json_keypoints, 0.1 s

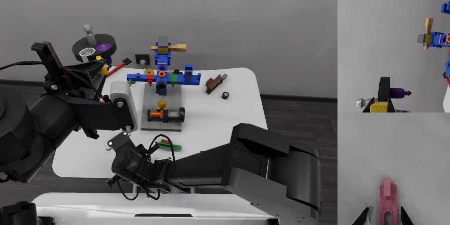R 203 114 44, 50 47 -73, 66 -75 -4, 27. L 239 104 415, 91 -37 -19, -25 -12 -96, 13. Camera 0 -1 700, 48 -2 -88, 1 -100 3
{"right": {"points": [143.4, 57.6, 131.9, 187.5, 131.9, 45.3, 218.7, 96.3, 43.6]}, "left": {"points": [129.6, 147.9, 438.0, 234.8, 101.7, 399.5, 242.9, 105.6, 431.3]}}

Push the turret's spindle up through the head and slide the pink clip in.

{"right": {"points": [146.6, 61.1, 126.9, 193.8, 135.7, 42.2, 225.3, 100.4, 41.9]}, "left": {"points": [129.4, 147.9, 438.2, 236.2, 102.4, 406.0, 241.1, 104.8, 425.2]}}
